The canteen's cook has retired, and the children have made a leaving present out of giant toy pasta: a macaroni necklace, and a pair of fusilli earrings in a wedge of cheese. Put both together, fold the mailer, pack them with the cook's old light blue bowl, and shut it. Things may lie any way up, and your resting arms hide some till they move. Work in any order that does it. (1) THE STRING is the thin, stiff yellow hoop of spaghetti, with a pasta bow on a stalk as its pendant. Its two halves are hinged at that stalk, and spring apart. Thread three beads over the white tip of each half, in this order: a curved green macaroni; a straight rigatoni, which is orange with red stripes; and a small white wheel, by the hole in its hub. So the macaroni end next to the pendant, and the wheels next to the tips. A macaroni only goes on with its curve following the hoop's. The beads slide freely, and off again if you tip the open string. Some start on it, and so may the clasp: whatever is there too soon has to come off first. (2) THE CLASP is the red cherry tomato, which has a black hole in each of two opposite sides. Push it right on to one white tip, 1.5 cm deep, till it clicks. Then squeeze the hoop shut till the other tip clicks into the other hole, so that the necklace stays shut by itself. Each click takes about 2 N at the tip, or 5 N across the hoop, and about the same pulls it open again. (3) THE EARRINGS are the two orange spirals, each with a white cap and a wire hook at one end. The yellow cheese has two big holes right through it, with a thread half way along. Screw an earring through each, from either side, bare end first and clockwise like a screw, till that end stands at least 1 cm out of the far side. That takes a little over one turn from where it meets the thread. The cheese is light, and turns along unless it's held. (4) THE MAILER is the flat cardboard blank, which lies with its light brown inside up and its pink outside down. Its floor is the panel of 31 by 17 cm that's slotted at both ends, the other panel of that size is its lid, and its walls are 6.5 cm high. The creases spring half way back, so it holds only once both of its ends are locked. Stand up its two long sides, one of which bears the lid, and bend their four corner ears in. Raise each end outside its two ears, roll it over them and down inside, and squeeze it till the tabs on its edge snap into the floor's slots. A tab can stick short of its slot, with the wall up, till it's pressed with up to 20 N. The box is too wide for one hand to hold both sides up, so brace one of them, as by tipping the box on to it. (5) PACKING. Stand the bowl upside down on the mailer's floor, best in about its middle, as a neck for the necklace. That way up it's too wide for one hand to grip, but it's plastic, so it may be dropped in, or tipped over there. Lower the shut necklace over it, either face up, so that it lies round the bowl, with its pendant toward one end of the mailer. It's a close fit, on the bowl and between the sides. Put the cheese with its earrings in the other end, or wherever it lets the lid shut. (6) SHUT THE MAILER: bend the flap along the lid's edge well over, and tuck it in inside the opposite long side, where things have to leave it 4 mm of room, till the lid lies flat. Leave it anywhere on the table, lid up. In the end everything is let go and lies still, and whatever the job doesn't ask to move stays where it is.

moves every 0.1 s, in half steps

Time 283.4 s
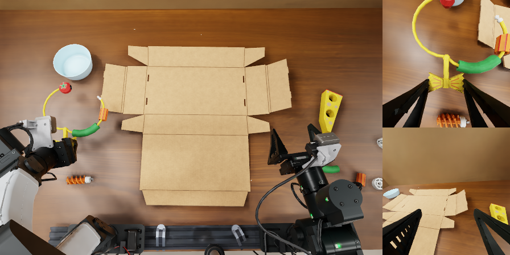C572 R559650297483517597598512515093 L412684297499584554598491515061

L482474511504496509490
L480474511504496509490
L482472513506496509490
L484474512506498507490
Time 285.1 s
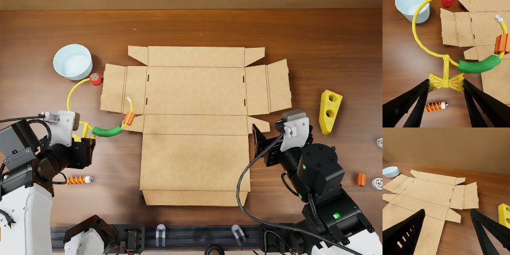C572 R547653303477546586597500526082 L432670296511583555599495489061

R475518514477494481500 L574500492503532495490
R471516515476492479500 L584508490501534496490
R474512513480492484500 L575514486499528494490
R472514513479492482494 L575526479496528493490
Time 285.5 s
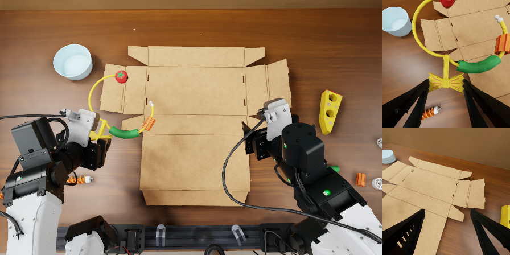C572 R541656305478560577595494531080 L443667296519580556596497472061

R470518513475492481494 L583532476494530493490
R473508515482492484500 L573532478494526493490
R472514513480492484500 L571534480494524493490
R470516512477490481500 L576540481495526495490
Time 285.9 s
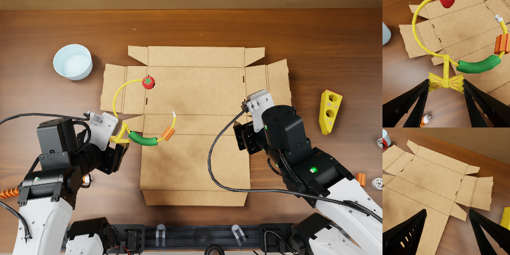C572 R537659308481571568592490537076 L454668295528580553591496458061

R472510513480492484500 L567542477493522496490
R472512513480492484493 L562548476493520498490
R470514512477492483493 L565554478493522498490
R472514511480492484500 L560556477491520498490
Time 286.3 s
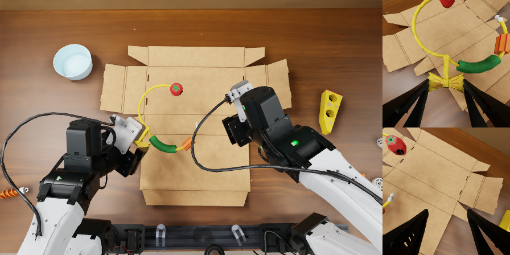C572 R530661311485582555589486544070 L468671294539577550581496442061

R474514511480492484500 L555570474488520501490
R476512510479492482500 L555580474490520500490
R470514513477490483500 L557588472488522503490
R465516515472488480494 L534572469486512503490
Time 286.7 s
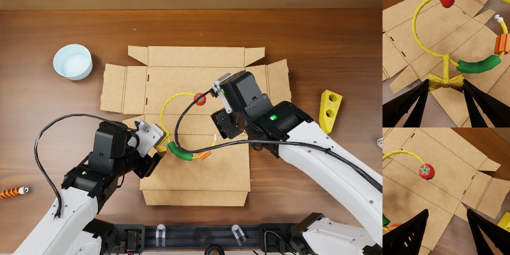C572 R525662313491590543585484551068 L479679293546577544573496431061

R459520516470488479494 L509550471486504503490
R453522518468486477494 L495532479490498502490
R453522518466486478500 L494528483492500502490
R468516512478490487500 L496528483492500502490
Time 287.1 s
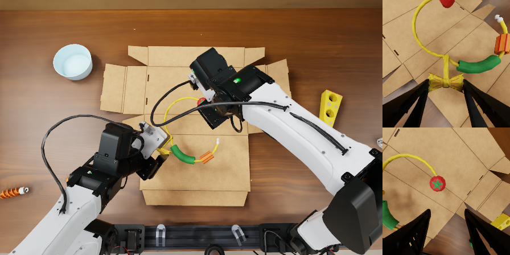C572 R517665317502596526578482559061 L480681292547577543572495431061

R469514510481490488500 L496528483492500502490
R474512502476490487500 L496524484492500502490
R468518506476490487500 L498514490
R480520503482492492500 L499506496
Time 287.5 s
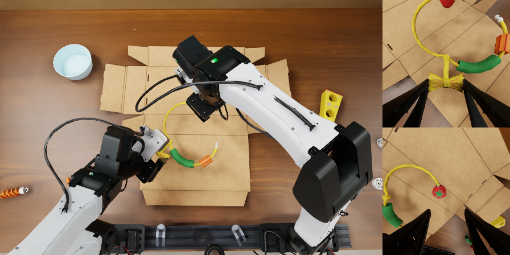C572 R513666320508598517574482565061 L479684290546579540572493431061

R483516498484494494493
R484512496484494494493
R483514496482494494500
R484518496482494492500
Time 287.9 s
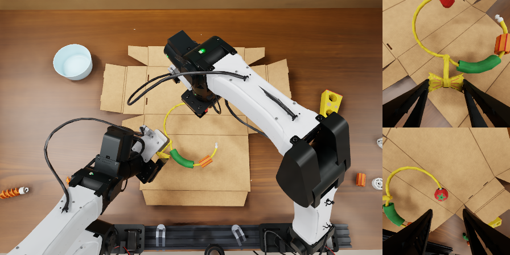C572 R510666321512599512571483568055 L479684290546579540572493431061

R484518496482496494500
R483518496482496494500
R486516493484496496500
R492516492489498499500
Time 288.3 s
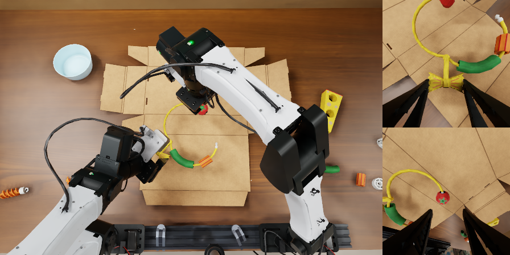C572 R508667322515599507570484570055 L479684290546579540572493431061

R497514488492498500500
R501510487492500500500
R501510485492500500500
R499510488492500500500
R501510487492500500500
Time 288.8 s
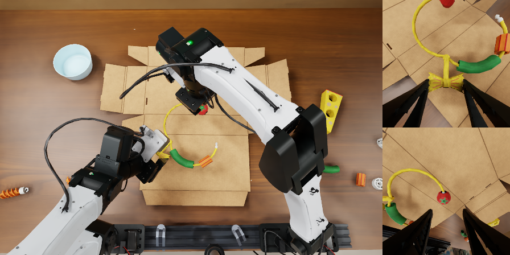C572 R508668322516599506569485571055 L479684290546579540572493431061

R500510492
R501506496
R501504498
hold
